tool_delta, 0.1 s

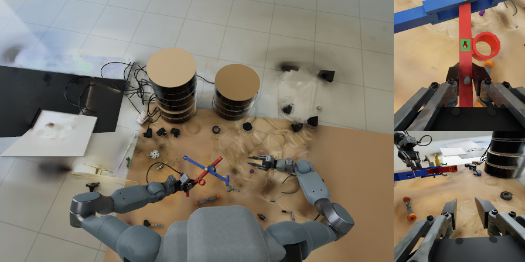R 306 1300 371, -90 35 26, 27 -1 96, 31. L -13 1370 256, 70 66 29, 57 -28 -77, 18. Camera 1517, 0 92 40, 100 0 0

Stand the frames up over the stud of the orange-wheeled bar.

R508488506502502504499 L520514485489511500482
